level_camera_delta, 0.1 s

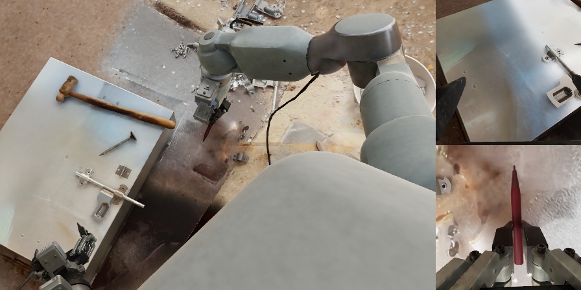R -21 1141 449, -8 98 -19, -92 0 38, 9. L -358 969 109, -46 59 67, 82 -1 57, 101. Camera 1200, 0 95 32, 100 0 0

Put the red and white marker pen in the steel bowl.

R510495500500505500491
